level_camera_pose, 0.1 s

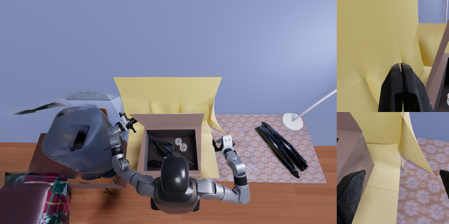R 280 1024 360, -13 52 84, 99 -1 16, 81. L -182 933 467, 84 -4 55, 55 13 -83, 0. Camera 1219, -2 88 47, 100 2 0
R570756340487552584599499516081 L455733367584496555555513417000

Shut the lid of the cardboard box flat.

R570756340486552584599499516082 L456730357586489549550513415000
